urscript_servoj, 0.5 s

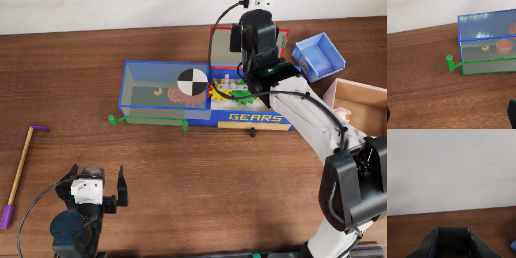R joints 19 107 84 2 23 9, 553 -134 262, 93 -9 -36, -10 -99 0, 24. L joints 0 1 8 -23 2 8, 225 241 170, 96 -3 -29, -7 -99 -13, 99. Camera 28 23 885, 37 -1 -93, -5 -100 -1
servoj([0.3278, 1.8756, 1.4578, 0.0266, 0.4030, 0.1515]) # right
rq_move(193) # right
servoj([-0.0080, 0.0151, 0.1347, -0.4091, 0.0263, 0.1366]) # left
rq_move(1) # left

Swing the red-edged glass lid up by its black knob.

servoj([0.3275, 1.8769, 1.4536, 0.0438, 0.3998, 0.1352]) # right
rq_move(136) # right
